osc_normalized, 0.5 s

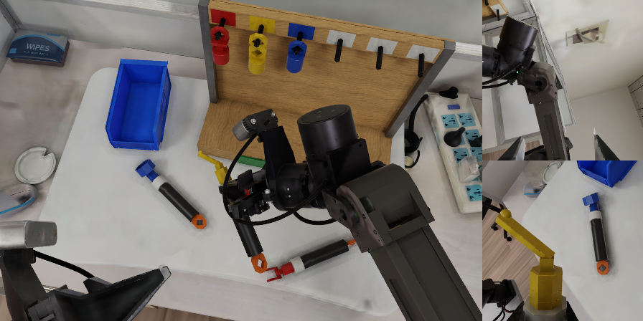R 327 54 246, 7 78 -62, 64 -51 -57, 26. L 158 83 447, 66 -75 7, -20 -9 98, 50. Camera 120 1 817, 40 8 -91, 19 -98 0

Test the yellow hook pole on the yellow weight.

[-0.124, -0.004, 0.368, 0.325, 0.219, -0.085, 1.00, 0.000, 0.000, 0.000, 0.000, 0.000, 0.000, -0.15]
